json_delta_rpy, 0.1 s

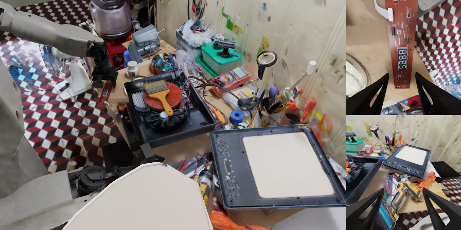R 439 -269 189, 93 -4 -37, -3 -100 4, 89. L 422 370 12, 0 1 -100, -86 51 1, 61. Camera 290 -608 835, 30 60 -74, 90 -44 0

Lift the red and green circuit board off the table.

{"left": {"position": {"x": 1.2, "y": -0.4, "z": 0.0}, "rotation": {"roll": 0.1, "pitch": 0.1, "yaw": -0.2}, "grip": 0.29}}
